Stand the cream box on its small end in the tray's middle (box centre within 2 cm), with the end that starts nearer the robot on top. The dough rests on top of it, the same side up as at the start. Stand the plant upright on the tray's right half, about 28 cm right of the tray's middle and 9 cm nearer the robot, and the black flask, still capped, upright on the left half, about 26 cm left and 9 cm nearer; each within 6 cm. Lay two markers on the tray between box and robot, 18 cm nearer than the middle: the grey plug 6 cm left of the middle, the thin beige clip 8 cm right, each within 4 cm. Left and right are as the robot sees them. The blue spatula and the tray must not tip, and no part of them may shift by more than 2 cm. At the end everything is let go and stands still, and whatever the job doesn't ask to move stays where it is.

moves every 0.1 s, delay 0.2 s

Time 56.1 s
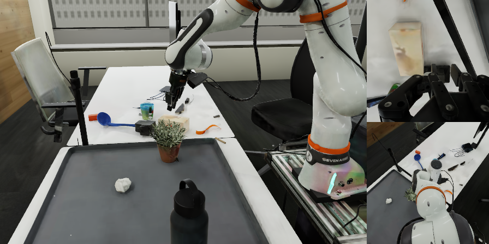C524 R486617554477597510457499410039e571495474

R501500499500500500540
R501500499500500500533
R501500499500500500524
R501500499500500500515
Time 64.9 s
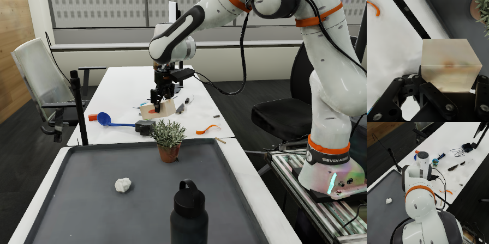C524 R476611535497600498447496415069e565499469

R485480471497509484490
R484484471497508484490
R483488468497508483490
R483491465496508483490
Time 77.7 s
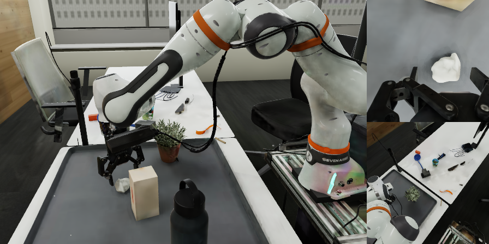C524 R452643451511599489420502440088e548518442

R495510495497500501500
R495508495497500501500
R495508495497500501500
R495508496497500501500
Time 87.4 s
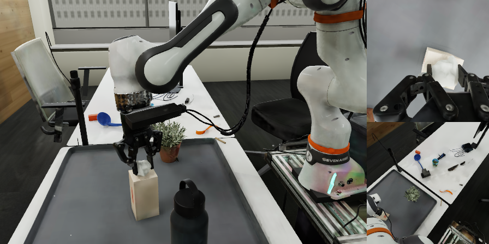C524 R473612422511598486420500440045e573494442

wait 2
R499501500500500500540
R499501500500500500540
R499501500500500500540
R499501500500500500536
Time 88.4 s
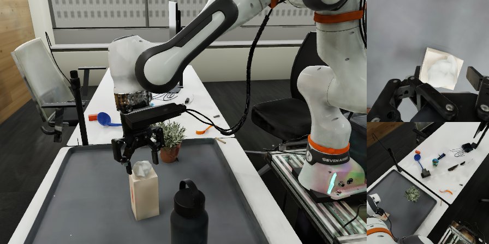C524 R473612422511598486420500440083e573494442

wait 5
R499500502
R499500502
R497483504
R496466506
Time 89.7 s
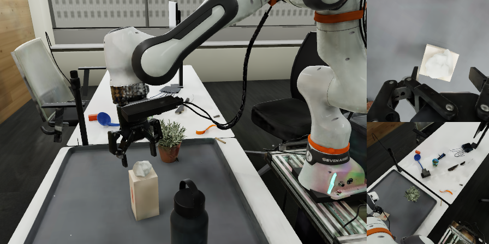C524 R470605423511599488420501440081e574493442

R506489501499500500468
R506497501499500499477
R506499500499500499486
R505499500499500500495
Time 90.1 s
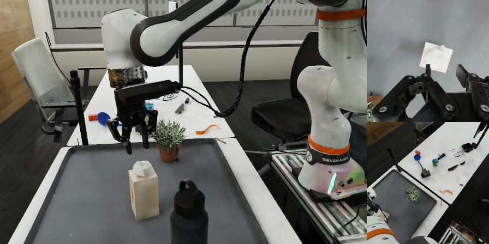C524 R470597424510599487420501440039e576492444

R504498500
R504498500
R504498500
R504498500
R502498500
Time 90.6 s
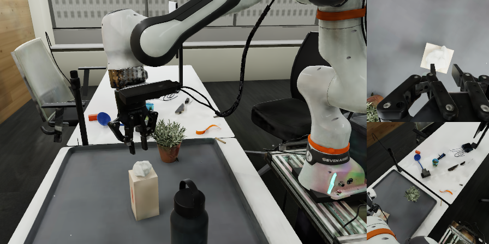C524 R470597424511599487420501440034e576492444

hold
hold
hold
R498502499
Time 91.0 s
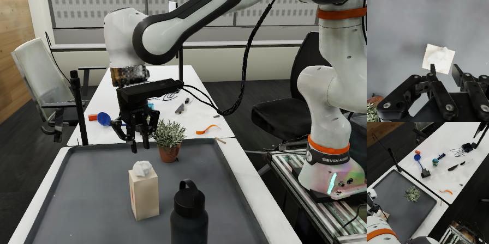C524 R471596424511598486420500440034e577491445

R498502500
R498502500
R498501501
R498501500
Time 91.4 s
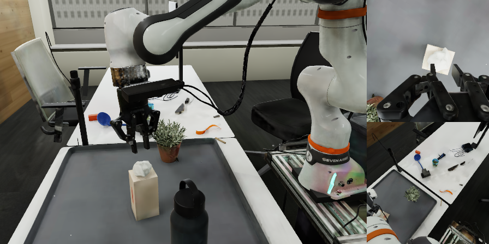C524 R472596424511598486420500440034e577491445

hold
R497502505500501500500e497502500
R492504518501505500500e494503502
R486509539502510500500e489505505
R479514564502517500500e483508510
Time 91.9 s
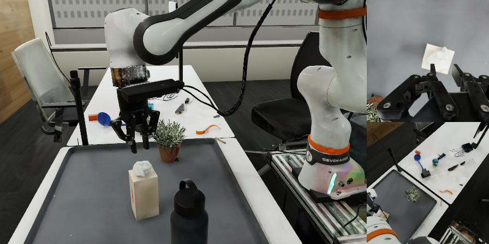C524 R471597424510599486420500440034e577491445

R474521589503523499500e477511515
R474527612504529499500e471514521
R477531632504534499500e468518527
R483533648505538499500e466521533
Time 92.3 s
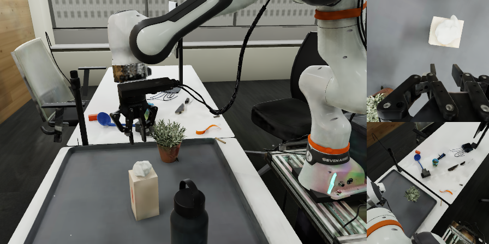C524 R467599444507599487411500455034e575492449

R488525605503528499500e472518524
R496526612503529499500e473520530
R506529624503534499500e474522537
R521534651503541499500e475526549
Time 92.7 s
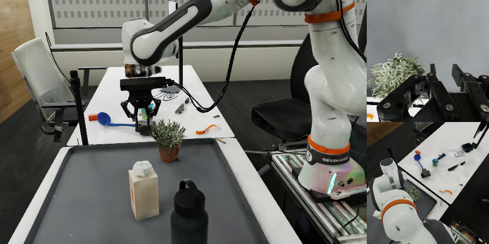C524 R465608486503599490401502487034e568495459

R519528618502531499500e480522540
R533531626502533499500e484524547
R546532628502536500500e489525551
R532525593501528500500e491521539
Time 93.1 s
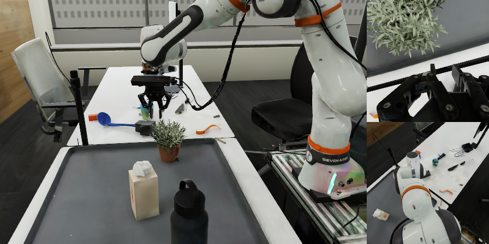C524 R474615527502600494402503522034e565500471

R551529606501530500500e495524547
R565531610501533500500e501525552
R584535619501538501500e507528558
R563528588500528501500e505523545
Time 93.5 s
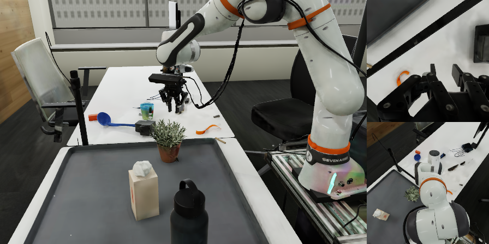C524 R492623561501600497414503551034e565504484

R568528582500527501500e509524545
R567526572501527501500e512523542
R571526569501528501500e515523541
R572526563501526501500e517522539
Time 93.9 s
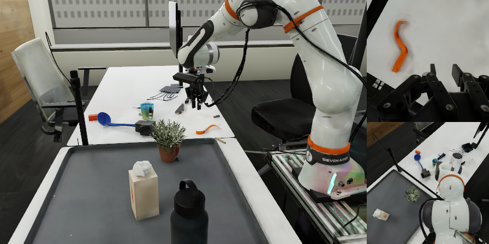C524 R519630590502600499434502575034e569509498

R560522551500521502500e515520533
R537517534500515502500e509517523
R511511519500509502500e502513513
R494507509500504502500
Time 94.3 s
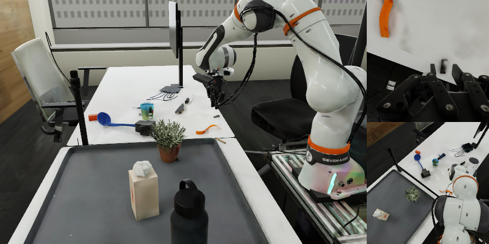C524 R544636608502600500454501589034e575513508

R486505504
R488504503
R492504504
R494504505
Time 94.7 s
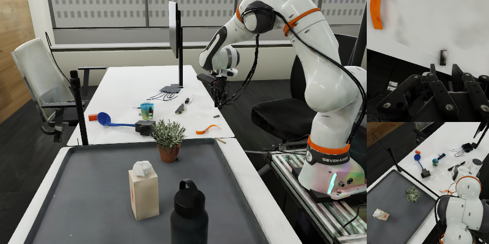C524 R546637610501600500458500591034e576514510

R495504504
R497504503
R499503502
hold
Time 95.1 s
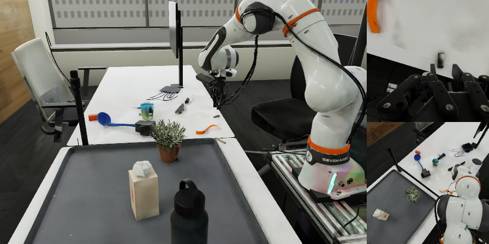C524 R545638611500600500458500591034e576515511

hold
R502498499
R502498498
R501498497
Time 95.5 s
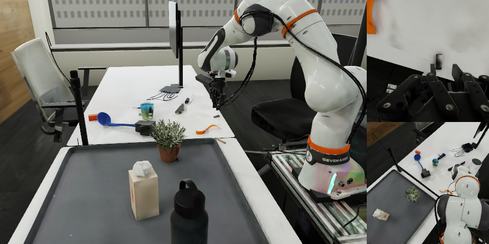C524 R544639612500600501459499591034e575516511

R501498497
R500498497
R500498498
R500499498
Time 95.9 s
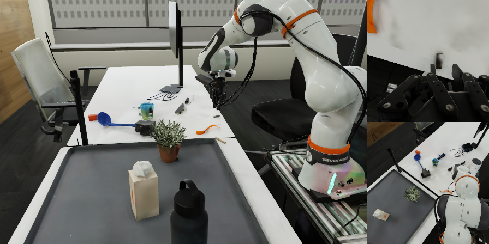C524 R544639611500600500459500591034e575516511

R500498499
R500498499
R500498499
hold
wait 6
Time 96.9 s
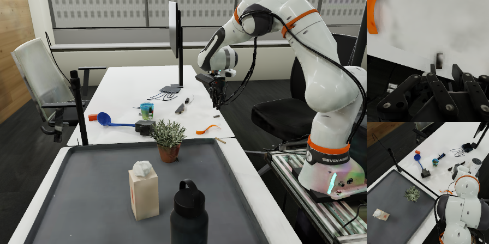C524 R544638611500600500459500591034e575516511

R501501499
R502510500
R502517500
R502520501
R501523503
R500523505
R499522507
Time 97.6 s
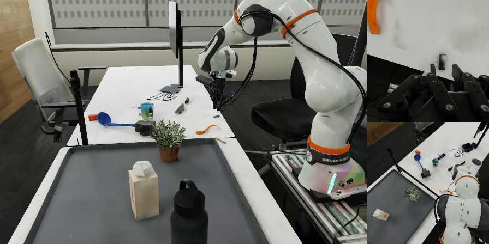C524 R545641610501600498459502591034e575516511

R498521508
R497517509
R496517509
R496517509
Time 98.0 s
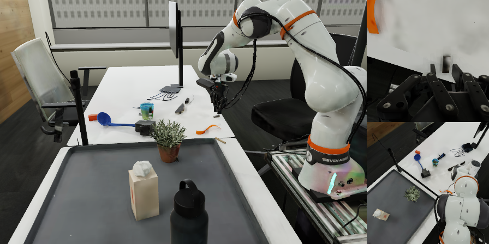C524 R546645609501600498459503591034e574518512

R496517509
R496515510
R496513510
R496510510
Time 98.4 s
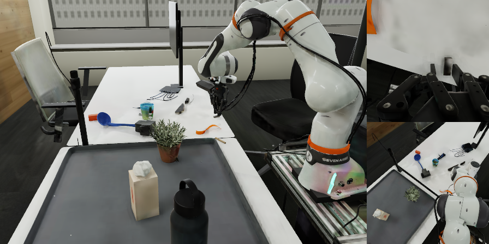C524 R546647609501600498459503591034e573519513

R496509510
R496508510
R496508509
R498506507
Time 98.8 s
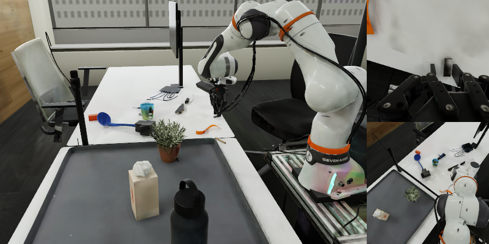C524 R545648610501600499459501591034e573520513

R498504504
R499501502
hold
R499498499
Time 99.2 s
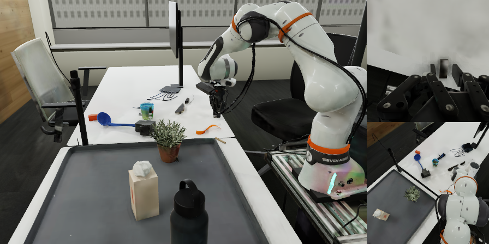C524 R545650612500600500459500591034e573522515

R500498499
R500499498
R501499498
R501499498
R501499498
R501499498
R501499498
R501499498
R501499498
R501499498
R501499498
R501499498
R501499498
R501499498
R501499498499501500467
R501499498499501500467
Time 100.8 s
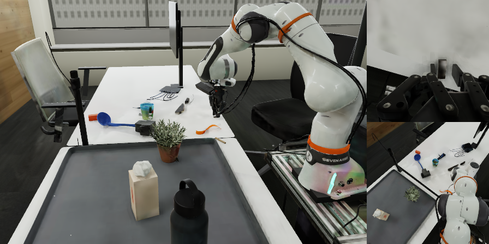C524 R545650612500600500459500591034e573522515

R501499498499500500470
R501499499500500500479
R501499499500500500488
R501499499500500500488
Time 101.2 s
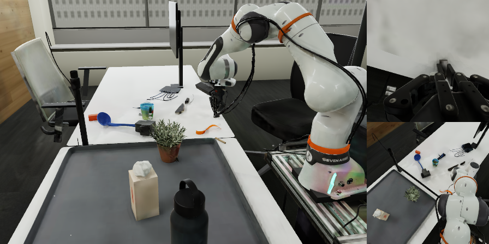C524 R545650612500600500459500591013e573522515

R500499499500500500488
R500499500
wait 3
R500486500
R500473500
R500463497
R501458495
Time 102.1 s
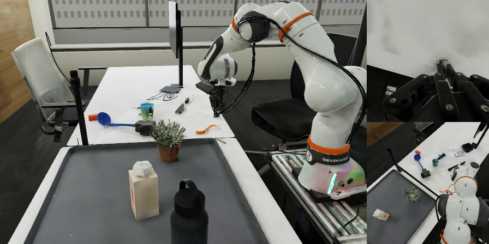C524 R545649612500600500459500591013e574521514

R501458487
R501460481
R500454471500500497490
R499447462500500497490
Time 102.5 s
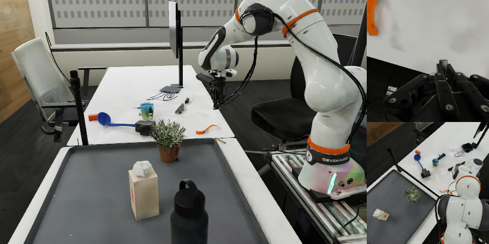C524 R544635610497600499459500591013e576513509

R500446461501501497490
R500448462501501497490
R503465473501501497490
R505481483501501497490
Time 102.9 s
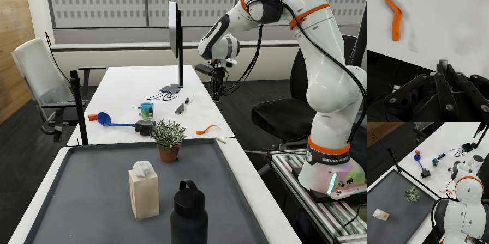C524 R542621601498600499458500591013e579504501

R507495493501501497490
R507502499501502496490
R505504503502502496490
R503502505502501496490
